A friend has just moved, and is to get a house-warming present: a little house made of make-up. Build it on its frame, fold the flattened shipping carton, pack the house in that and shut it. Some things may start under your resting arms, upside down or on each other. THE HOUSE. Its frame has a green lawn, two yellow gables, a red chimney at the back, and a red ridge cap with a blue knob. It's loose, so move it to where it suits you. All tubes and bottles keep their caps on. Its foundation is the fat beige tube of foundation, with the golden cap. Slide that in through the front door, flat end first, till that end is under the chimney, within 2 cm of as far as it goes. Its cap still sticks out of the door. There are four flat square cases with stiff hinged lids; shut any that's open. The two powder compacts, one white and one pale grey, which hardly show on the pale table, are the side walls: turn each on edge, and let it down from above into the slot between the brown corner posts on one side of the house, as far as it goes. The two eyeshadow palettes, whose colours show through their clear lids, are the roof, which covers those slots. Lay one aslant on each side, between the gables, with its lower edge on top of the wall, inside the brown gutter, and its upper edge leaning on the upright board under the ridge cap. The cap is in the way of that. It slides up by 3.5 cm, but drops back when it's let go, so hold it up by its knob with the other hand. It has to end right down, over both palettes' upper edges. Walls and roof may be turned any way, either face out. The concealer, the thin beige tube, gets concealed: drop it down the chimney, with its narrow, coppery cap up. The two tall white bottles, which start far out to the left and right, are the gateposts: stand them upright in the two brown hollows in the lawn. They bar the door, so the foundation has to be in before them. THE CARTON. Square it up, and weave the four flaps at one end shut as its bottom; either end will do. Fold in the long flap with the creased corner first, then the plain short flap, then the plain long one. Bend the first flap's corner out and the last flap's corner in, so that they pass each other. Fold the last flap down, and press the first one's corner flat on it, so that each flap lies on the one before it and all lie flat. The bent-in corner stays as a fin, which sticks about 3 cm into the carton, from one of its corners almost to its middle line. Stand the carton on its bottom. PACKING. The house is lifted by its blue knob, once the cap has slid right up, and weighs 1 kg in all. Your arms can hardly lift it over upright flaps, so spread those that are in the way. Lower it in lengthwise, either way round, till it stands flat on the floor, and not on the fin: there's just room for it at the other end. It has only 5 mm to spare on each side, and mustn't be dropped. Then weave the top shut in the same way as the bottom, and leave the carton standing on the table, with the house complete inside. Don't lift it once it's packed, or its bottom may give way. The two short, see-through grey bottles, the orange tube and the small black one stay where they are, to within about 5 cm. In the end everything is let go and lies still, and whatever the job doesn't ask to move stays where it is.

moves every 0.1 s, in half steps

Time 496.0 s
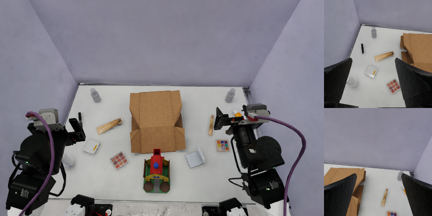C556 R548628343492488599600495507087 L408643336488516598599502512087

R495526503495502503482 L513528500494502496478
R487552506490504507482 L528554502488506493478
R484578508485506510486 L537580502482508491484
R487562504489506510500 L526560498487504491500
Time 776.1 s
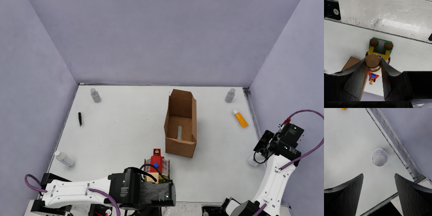C556 R605699328534582545580500440060 L484683272518596477402516489029

L486568440495524534490
L482562446495522531490
L480576452504520531490
L479578461512516525490
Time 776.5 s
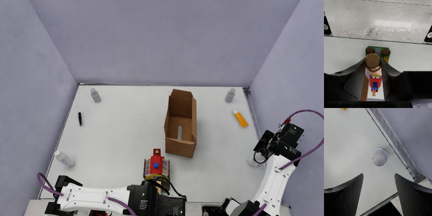C556 R605699328534582545580500440060 L484693265502597477400502499029

L478576469519512520490
L488562479520508513490
L494552492521502505490
L496544500521498503490
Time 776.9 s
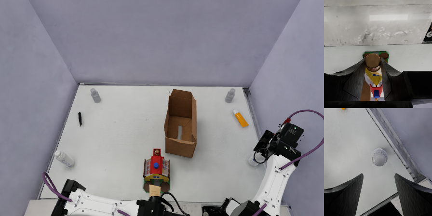C556 R605699328534582545580500440060 L483702262495599484400496505029

L492540502521498501490
L491532500519498502490
L491530500516498501490
L491526500514498502490
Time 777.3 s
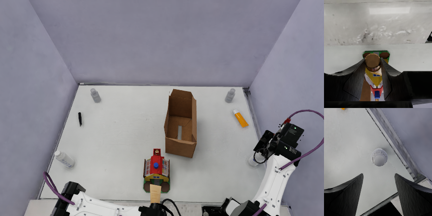C556 R605699328534582545580500440060 L483706262496600492400496506029

L489528501515498504490
L488526499515498504490
L487524500513498505490
L485520501511496504490
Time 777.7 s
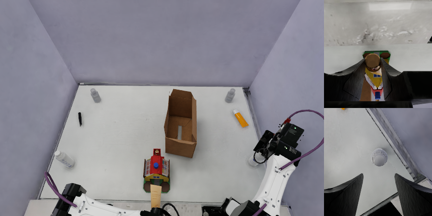C556 R605699328534582545580500440060 L483709262496600496400496506029

L485514501509496505490
L485510501506498504490
L484506499506498504490
L484506499506498504490
